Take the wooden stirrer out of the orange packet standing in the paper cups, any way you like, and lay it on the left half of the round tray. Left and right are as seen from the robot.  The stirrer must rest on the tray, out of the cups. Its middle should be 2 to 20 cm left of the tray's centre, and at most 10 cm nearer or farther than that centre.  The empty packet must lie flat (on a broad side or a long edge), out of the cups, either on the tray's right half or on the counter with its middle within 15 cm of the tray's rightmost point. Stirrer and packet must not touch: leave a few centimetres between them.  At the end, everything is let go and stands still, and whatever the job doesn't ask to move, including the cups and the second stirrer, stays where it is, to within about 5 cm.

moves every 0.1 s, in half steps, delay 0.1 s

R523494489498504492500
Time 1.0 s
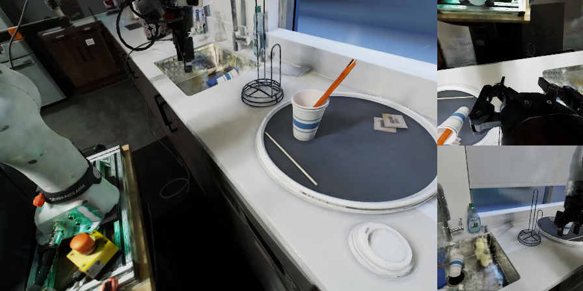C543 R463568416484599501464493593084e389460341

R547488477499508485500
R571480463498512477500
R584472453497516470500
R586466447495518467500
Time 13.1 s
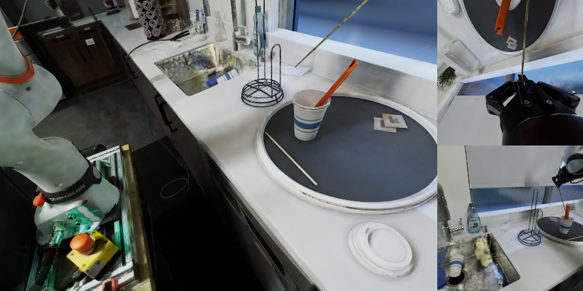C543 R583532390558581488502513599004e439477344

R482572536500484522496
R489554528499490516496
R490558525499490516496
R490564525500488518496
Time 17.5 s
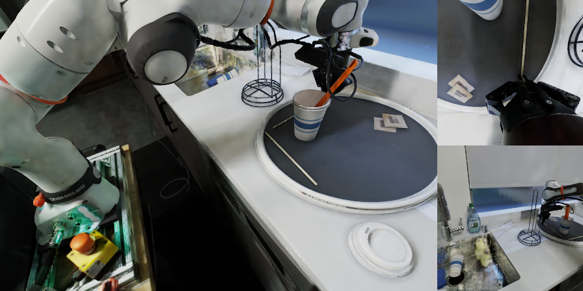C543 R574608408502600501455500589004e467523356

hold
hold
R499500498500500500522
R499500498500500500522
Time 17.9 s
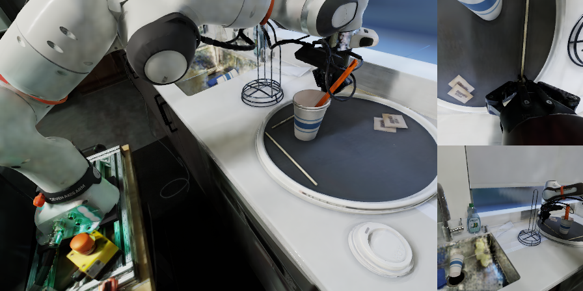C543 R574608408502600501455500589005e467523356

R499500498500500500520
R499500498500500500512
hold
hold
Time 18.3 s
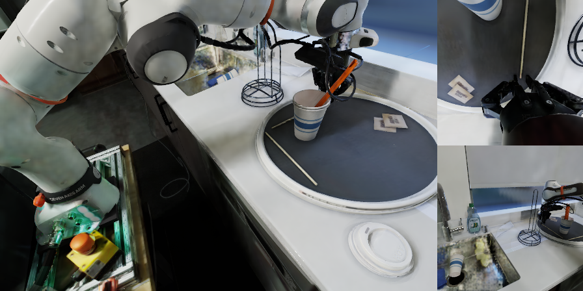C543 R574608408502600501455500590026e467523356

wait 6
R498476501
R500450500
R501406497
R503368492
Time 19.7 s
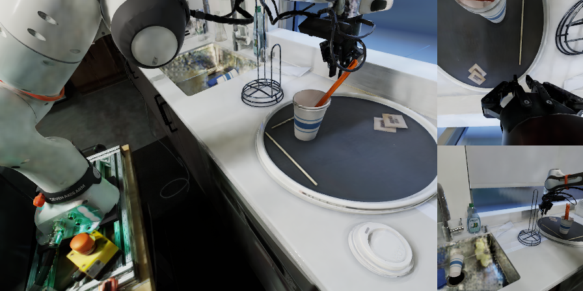C543 R579586409512599502460503592026e463511354

R426376434494530465509
R411394417493530463509
R398420403493532463515
R390438396492532461508
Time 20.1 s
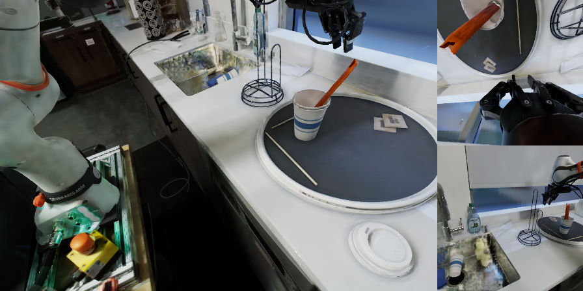C543 R576565405533595502475507596037e451489347

R387458390492534461514
R386468388492534461508
R407478409496526473507
R414484413498526472500
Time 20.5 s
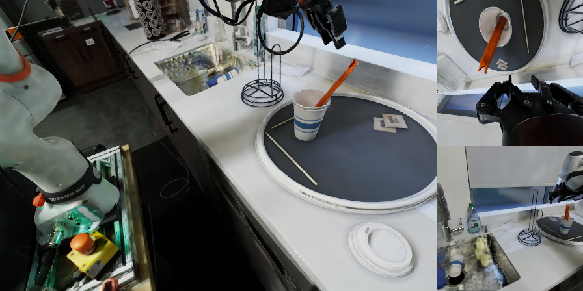C543 R565559395550586494491512599052e433473344

R421488414498526468500
R440490431499522474500
R444498434499522471500
R453496440501524470500
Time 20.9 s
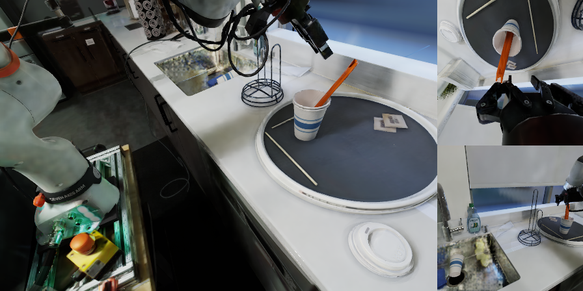C543 R557559385561578487504514599052e421467343

R462496449500520473500
R469498455502522472500
R481498460502522472500
R486496462502520472500
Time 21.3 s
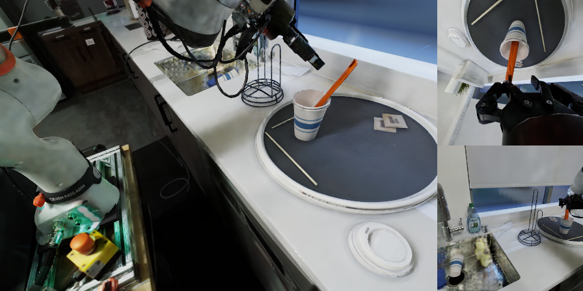C543 R552562379570569481514512598052e417465343

R491494467499518480500
R499490470498518481500
R505486473498518481500
R508488476497516479500
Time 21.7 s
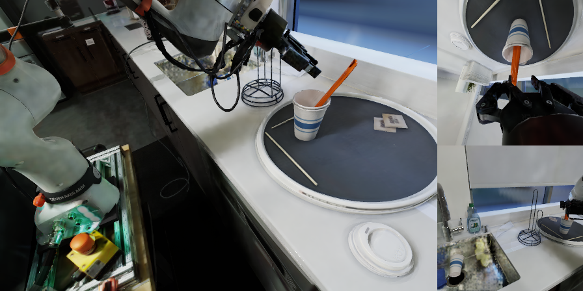C543 R551564376575562477522509597052e417465343

R511492477498516479500
R514498478499516480500
R514498482498514486500
R512496488497510490500
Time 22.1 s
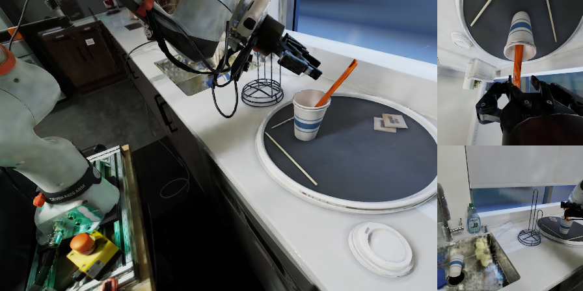C543 R552564374579556473529506596052e417465344

R511494490497506495500
R509490491497506495500
R509490491498504496500
R509490491498504496500
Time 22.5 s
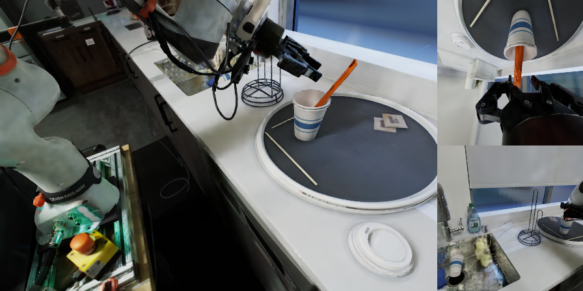C543 R552565374579554471531506595052e418465344

R510490493
R509492496
R508494498
R504496500
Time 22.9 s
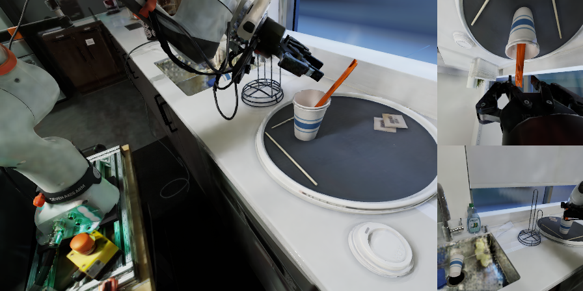C543 R552564373579553470532506595052e418465344

hold
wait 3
R514510498
R530516492
R549530487
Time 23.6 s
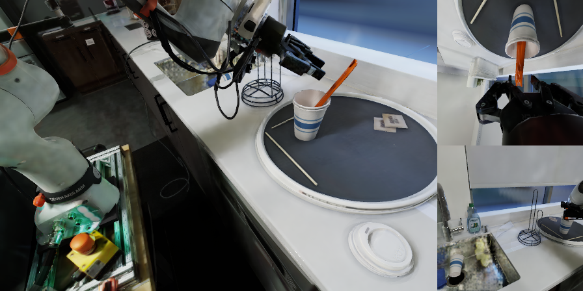C543 R553564372579553470532506595052e419466344

R563540483
R563542483
R559540485
R540528492
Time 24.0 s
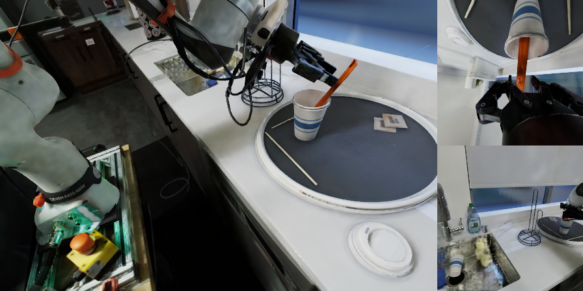C543 R561568370579552469532507594052e425469344

R525516497
R513506498
R506500499
R504498498
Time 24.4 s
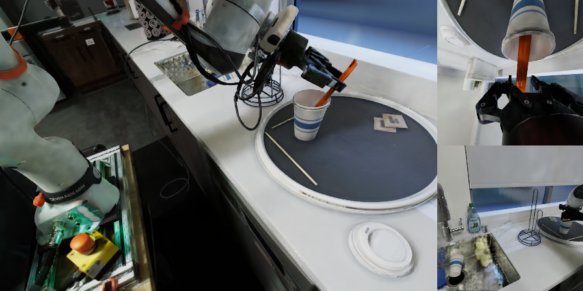C543 R564571369579553469532507594052e430471343

hold
R500502500500500500460
R499502503501500502460
R497502504501500502460
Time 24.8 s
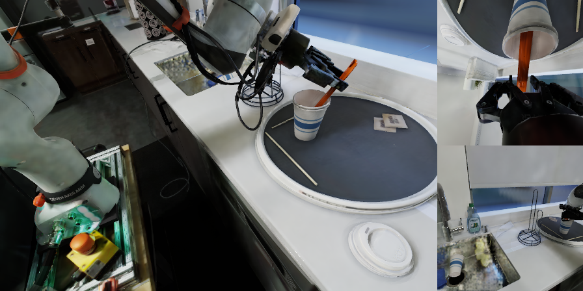C543 R565570369579552469533507594045e430471343

R499502503500500500460
R498502501500500500469
R498502501500500500475
R498502501500500500475
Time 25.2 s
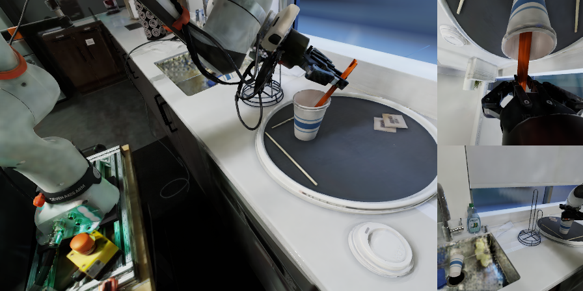C543 R565570369579552469532506594025e430471343

R500502500500500500475
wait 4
R504486498
R505472497
R513440496
R520410495
R523378493
R522358491
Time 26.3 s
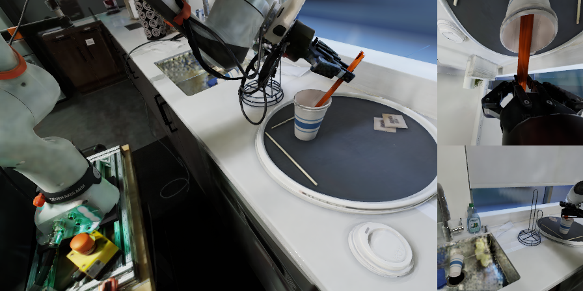C543 R568564369580552469533505594025e429470343

R522346491
R521346492
R511390495
R501436497
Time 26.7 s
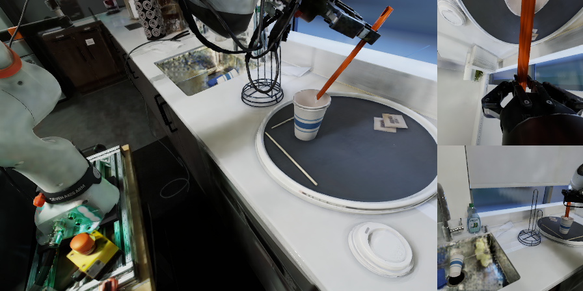C543 R573544367580551469534505594025e424468342

R493474499
R489492501498498505490
R489492501498498505490
R489492501
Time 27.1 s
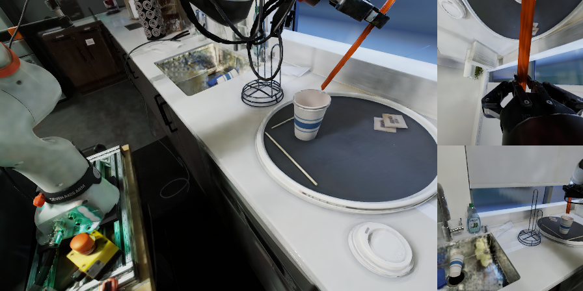C543 R574539367580551469533506594025e423467342

R491492500
R492490497
R494492496
R494496496
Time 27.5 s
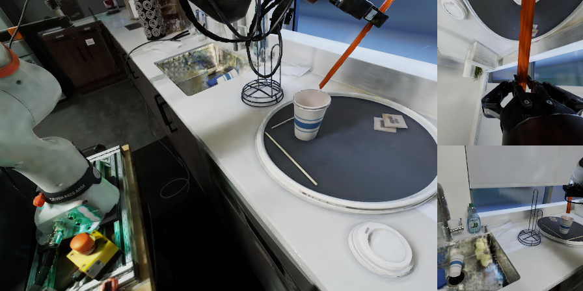C543 R573538367579552469532507594025e422467342

R495500498
R495504498
R495504498
R496502500
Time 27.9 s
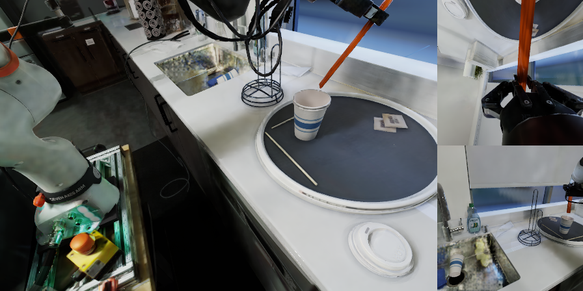C543 R573538367579552469532507594025e421467342

hold
hold
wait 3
R503504483504500509490
R506506466508500516490
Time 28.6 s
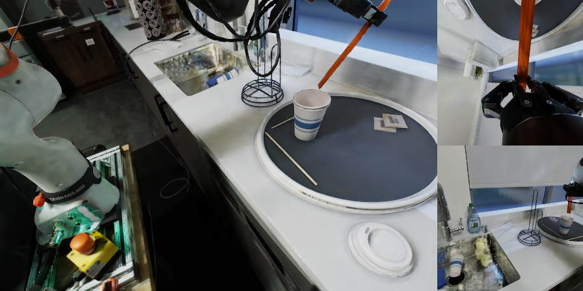C543 R572538367579553469532507594025e421467342

R511510439509498529490
R517514421510496535490
R519510438509496527490
R526522443509494527490
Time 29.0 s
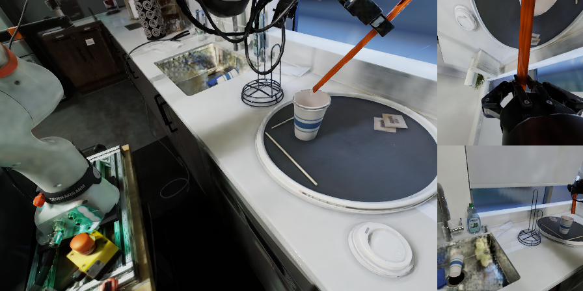C543 R572540358570566472532506595025e421467340

R528538447510494531490
R530540461509494527490
R537556462508496530490
R541572465509498531490
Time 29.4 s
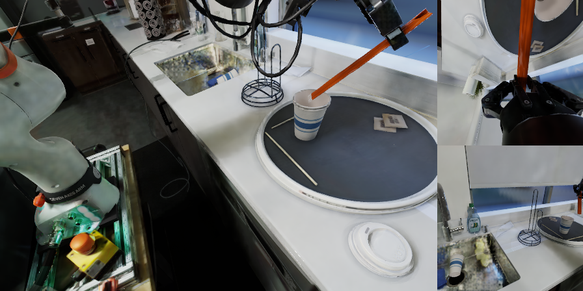C543 R573544349561576478529504596025e423467337

R542578468509498533490
R546586471509496533490
R547592473509496531490
R547598477509496531490
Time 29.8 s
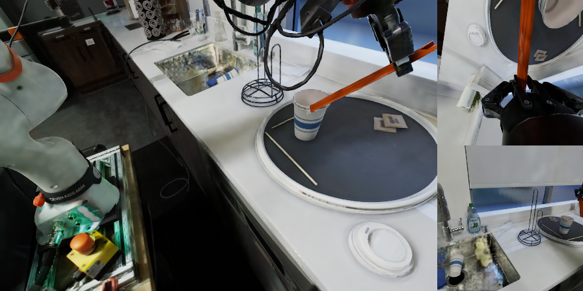C543 R575554343549586482528504596025e431471334

R547602482510498531490
R546604485510498531490
R547604486510498531490
R546604489509498529490
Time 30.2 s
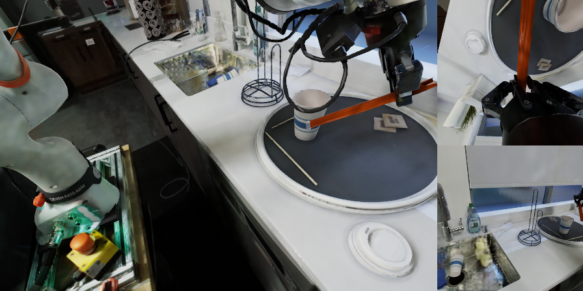C543 R578568340536592487526504597025e441478331

R545606492509498529490
R543606493511498528490
R542608495512498530490
R540610496510500531490
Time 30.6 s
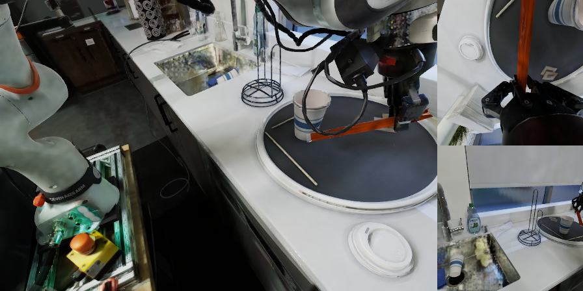C543 R581582338524597491524503597025e451488328

R539602499509500529490
R535594503509500527490
R531582505507500523490
R527570505507500519490
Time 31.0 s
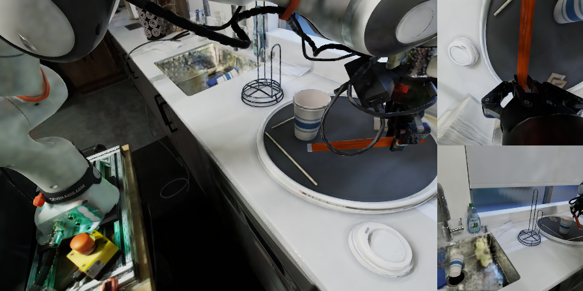C543 R583595337511599496523501597025e459501326

R524558504505500515490
R519550502502500514490
R516542501501500511490
R514538502499500507490
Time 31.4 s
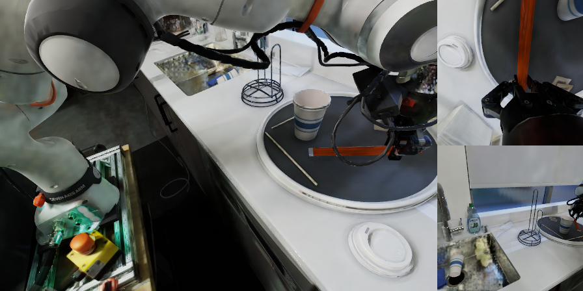C543 R585602337504600499523500597025e464510327

R510538502
R507538501
R504536500
R506532499
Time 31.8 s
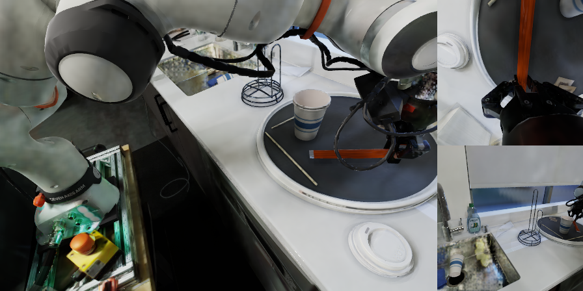C543 R585605338503600500522499597025e466514327

R508526498
R508522498
R507520497
R507520497
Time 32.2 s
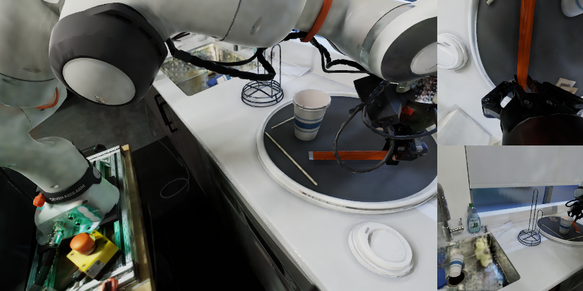C543 R585606338503600501522499597025e466515327

R507520497
R507516497
R508506494
R508496489
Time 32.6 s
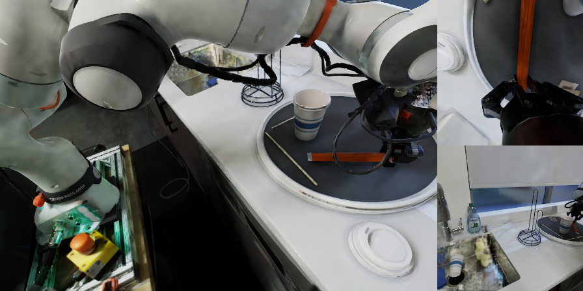C543 R585609339501600501522499597025e467517328

R506490490
R505492491
R501496493
R498500496
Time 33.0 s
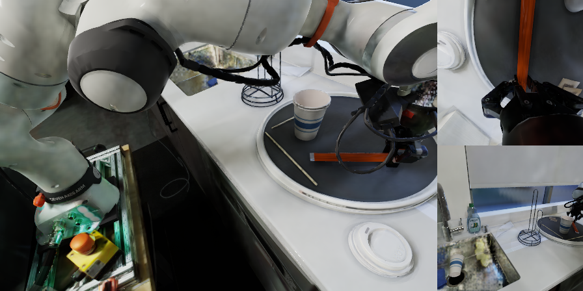C543 R586608338501600500523500597025e468519329

R496502497
hold
hold
hold
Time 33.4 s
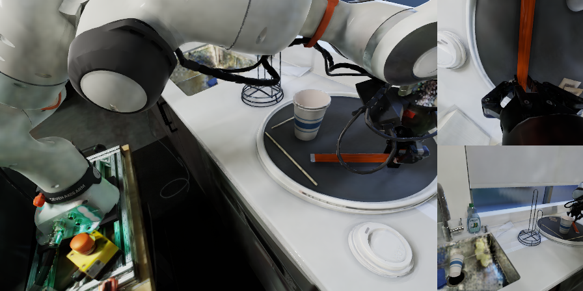C543 R586608338501600499523501597025e468519329

hold
hold
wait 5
R500496500502500499521
R500496500502500499521
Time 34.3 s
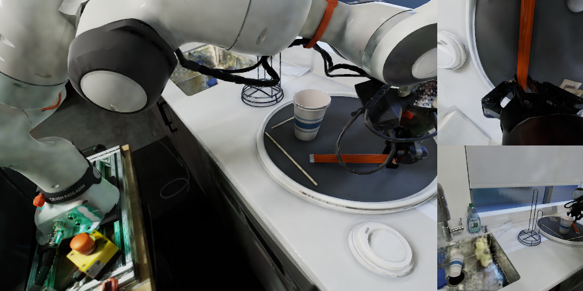C543 R586609338501600499522501597025e468519329

R500496500502500499521
R500496500502500499513
R500496500502500499505
hold
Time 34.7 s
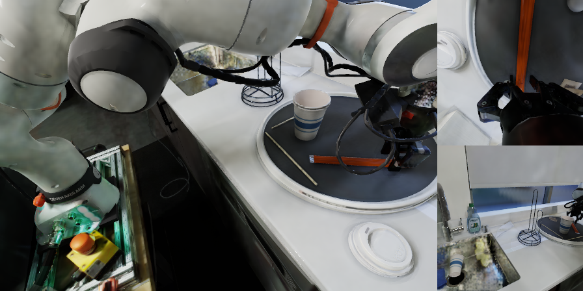C543 R586609338501600499522501597046e468519329

hold
hold
hold
hold
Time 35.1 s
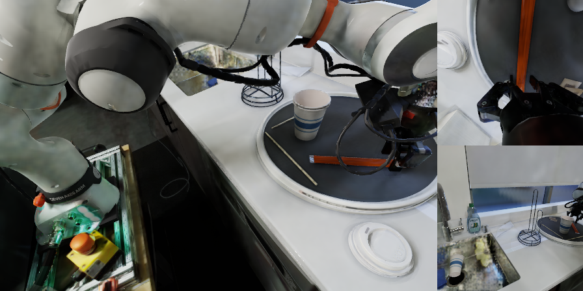C543 R586608337501600499523501597046e467518328

hold
hold
R500476500
R500454500
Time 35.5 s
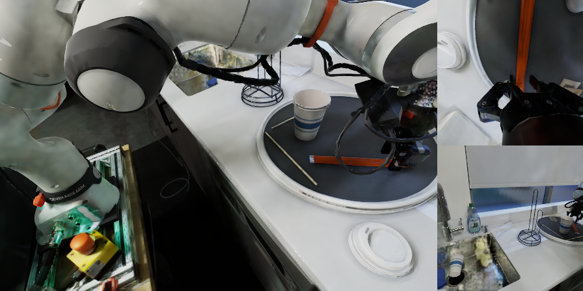C543 R586608338501600499522500597046e467518328

R495412498500500500511
R488382497499500503511
R477362493500500504535
R471356494500500504527
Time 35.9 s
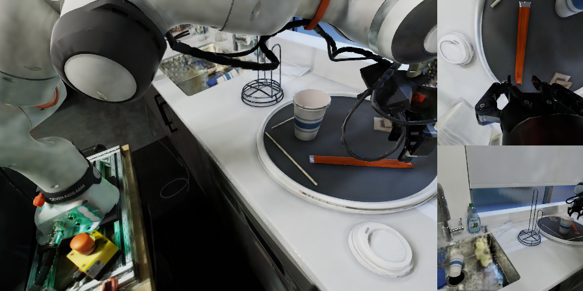C543 R587597337503600499523501597057e465513328

R463358491502500504527
R455364490503500505518
R461410492503500505510
R470454497503500505500
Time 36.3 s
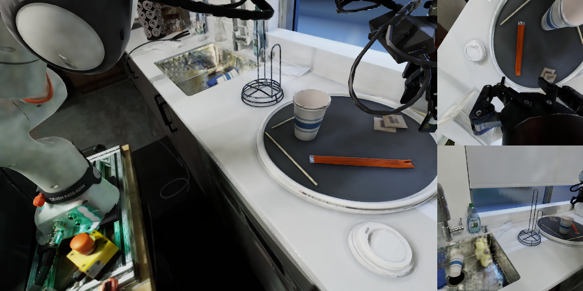C543 R584574335504600498523501597084e461503328

R480490501503500505500
R487508504503500507500
R489510505504500505500
R493506503504500505500
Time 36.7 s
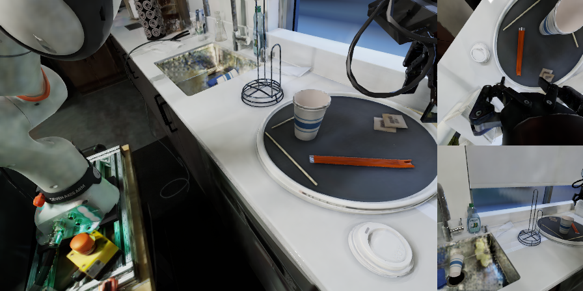C543 R581570335503600497523502597084e459500328

R496502502
hold
hold
R504498500
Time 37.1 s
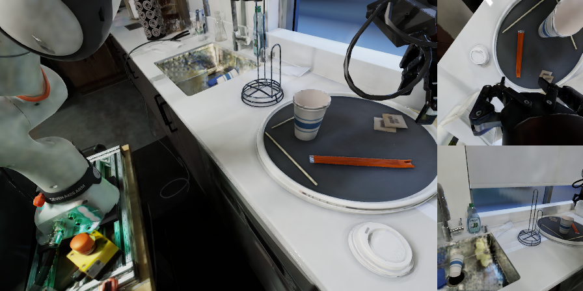C543 R580571335501600499523501597084e459500327

R504498500
R506498499
R506498499
R504500500
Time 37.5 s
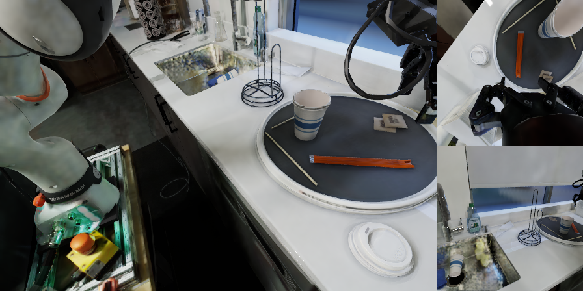C543 R580571335501600499523501597084e459500327

R505502502
R505504502
R504504503
R504504503
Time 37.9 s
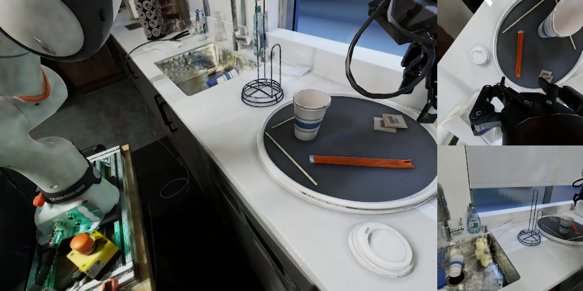C543 R580570335501600499523500597084e459500327

R503502501
hold
hold
hold
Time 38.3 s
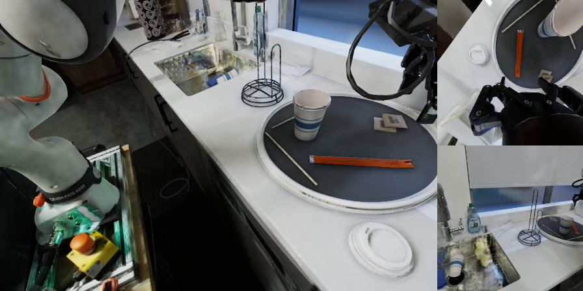C543 R581571335501600500523500597084e460501328

hold
hold
hold
hold
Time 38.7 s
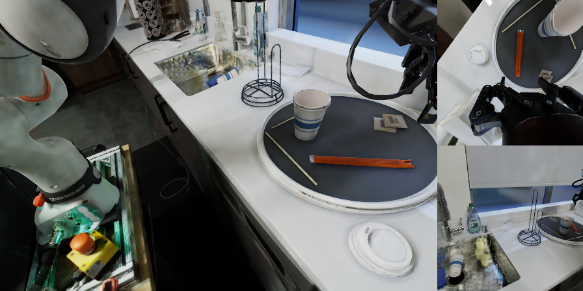C543 R581571335501600499523500597084e460501328

hold
hold
hold
hold
